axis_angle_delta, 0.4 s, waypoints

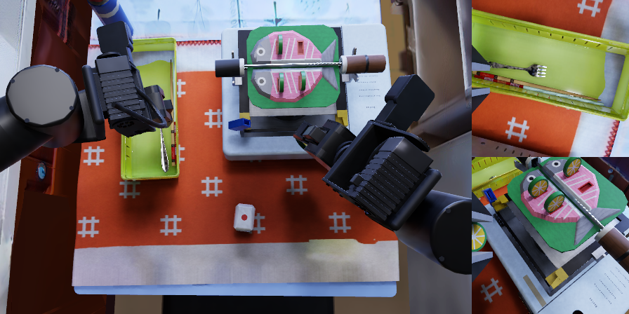R 379 -96 208, 39 26 -88, -50 -74 -44, 33. L 432 175 125, 8 -4 -100, 28 -96 6, 19. Camera 230 11 843, 19 2 -98, 1 -100 -2

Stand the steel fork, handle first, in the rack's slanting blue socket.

right position: 4.7 -0.2 1.8; rotation: 0.18 0.59 -0.79 13.7; gripper: 0.0
left position: -0.8 1.5 -6.9; rotation: 0.42 -0.41 -0.81 8.3; gripper: 1.9
